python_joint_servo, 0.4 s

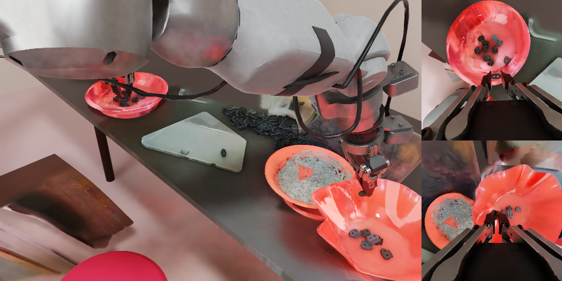R joints 32 57 -97 46 148 -40 29, 729 -381 86, 32 -10 -94, -30 -95 0, 9. L joints -18 -54 68 -97 -153 -28 -85, 498 190 67, 18 25 -95, 81 -59 0, 19. Camera 234 -652 573, 42 68 -61, 85 -53 0
right.servo_j([0.566, 0.990, -1.694, 0.810, 2.588, -0.695, 0.512])
right.gripper.move(0.009)
left.servo_j([-0.307, -0.935, 1.185, -1.689, -2.676, -0.497, -1.476])
left.gripper.move(0.019)

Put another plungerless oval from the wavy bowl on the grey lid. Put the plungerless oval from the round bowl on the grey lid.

right.servo_j([0.639, 0.971, -1.694, 0.992, 2.563, -0.670, 0.541])
right.gripper.move(0.002)
left.servo_j([-0.327, -0.950, 1.211, -1.728, -2.645, -0.278, -1.404])
left.gripper.move(0.008)
